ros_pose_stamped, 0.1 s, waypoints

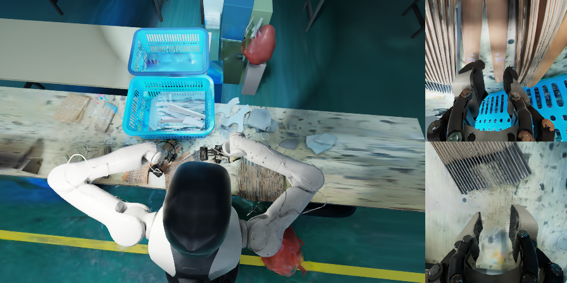R 354 -24 90, -4 50 -86, 99 14 3, 38. L 354 217 38, 21 -14 -97, 52 85 -1, 24. Camera 77 -45 1072, 35 2 -94, 8 -100 1
right_pose: {position: {x: 0.3535, y: -0.0235, z: 0.0902}, orientation: {x: -0.631, y: -0.731, z: -0.183, w: 0.186}}
right_gripper: {position: 0.0382}
left_pose: {position: {x: 0.3538, y: 0.2172, z: 0.0377}, orientation: {x: 0.269, y: 0.955, z: -0.037, w: 0.123}}
left_gripper: {position: 0.0241}

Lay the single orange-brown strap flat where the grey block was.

right_pose: {position: {x: 0.3534, y: -0.0235, z: 0.0902}, orientation: {x: -0.635, y: -0.727, z: -0.183, w: 0.185}}
right_gripper: {position: 0.0375}
left_pose: {position: {x: 0.3576, y: 0.2201, z: 0.0342}, orientation: {x: 0.257, y: 0.957, z: -0.034, w: 0.128}}
left_gripper: {position: 0.0238}
